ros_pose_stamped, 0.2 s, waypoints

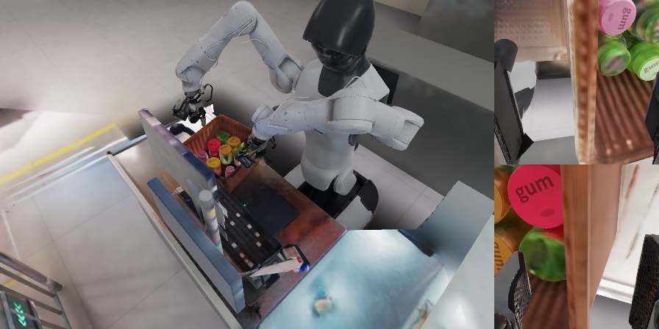R 316 -490 206, 11 23 -97, 15 -97 -21, 54. L 279 -178 207, 5 -31 -95, 15 -94 31, 61. Camera 838 386 1092, -44 -46 -77, -72 69 -1
right_pose: {position: {x: 0.3161, y: -0.4903, z: 0.2065}, orientation: {x: -0.990, y: -0.067, z: -0.062, w: 0.111}}
right_gripper: {position: 0.0542}
left_pose: {position: {x: 0.2794, y: -0.1784, z: 0.2071}, orientation: {x: 0.984, y: 0.077, z: 0.013, w: 0.158}}
left_gripper: {position: 0.0606}

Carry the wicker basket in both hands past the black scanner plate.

right_pose: {position: {x: 0.3172, y: -0.4888, z: 0.1973}, orientation: {x: -0.990, y: -0.067, z: -0.063, w: 0.110}}
right_gripper: {position: 0.0503}
left_pose: {position: {x: 0.2809, y: -0.1816, z: 0.1978}, orientation: {x: 0.984, y: 0.078, z: 0.014, w: 0.157}}
left_gripper: {position: 0.0500}
